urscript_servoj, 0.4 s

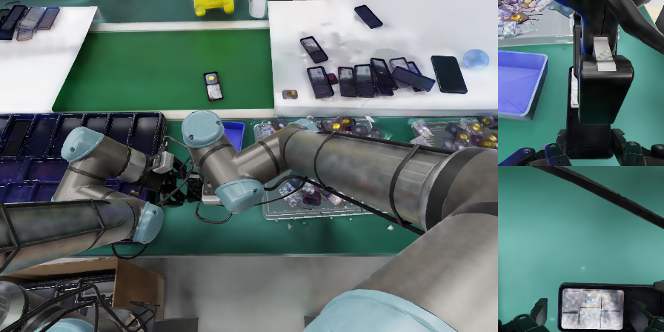R joints 122 -71 116 -135 -90 32, 366 79 26, 1 0 -100, 0 100 0, 87. L joints 70 -78 144 -170 -123 -114, 368 158 28, 0 -58 -81, -100 0 0, 52. Camera 69 -7 756, 46 1 -89, -1 -100 -1
servoj([2.1266, -1.2454, 2.0289, -2.3561, -1.5753, 0.5626]) # right
rq_move(1) # right
servoj([1.2210, -1.3605, 2.5189, -2.9670, -2.1457, -1.9883]) # left
rq_move(105) # left

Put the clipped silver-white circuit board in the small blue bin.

servoj([2.1370, -1.2342, 2.0094, -2.3416, -1.5716, 0.5730]) # right
rq_move(47) # right
rq_move(220) # left
